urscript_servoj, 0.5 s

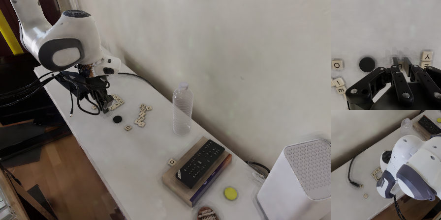R joints -3 38 0 -141 2 179 -5, 426 -21 25, -1 0 -100, -1 100 0, 17. Camera 177 -588 575, 51 50 -70, 69 -73 -3
servoj([-0.0465, 0.6590, -0.0023, -2.4681, 0.0301, 3.1211, -0.0799])
rq_move(205)

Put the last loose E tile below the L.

servoj([-0.0435, 0.6955, -0.0044, -2.4430, 0.0307, 3.1382, -0.0783])
rq_move(254)
